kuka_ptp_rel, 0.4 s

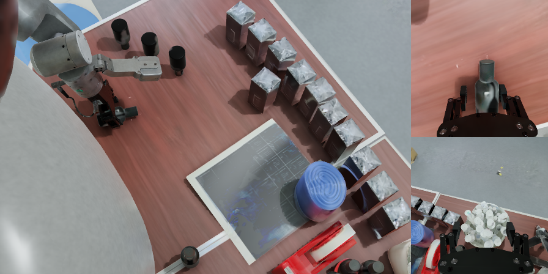R joints -1 8 26 -115 -26 52 61, 467 -327 315, 79 23 -57, 27 -96 -2, 69. L joints -18 71 82 -109 -81 26 32, 197 297 30, 18 -4 -98, -32 -95 -2, 47. Camera 125 -184 974, 20 32 -93, 85 -53 0

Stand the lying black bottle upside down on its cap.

L: PTP_REL {A1 8.02, A2 2.71, A3 4.20, A4 1.96, A5 14.00, A6 -25.41, A7 -3.40}
L: GRIP(48.8)
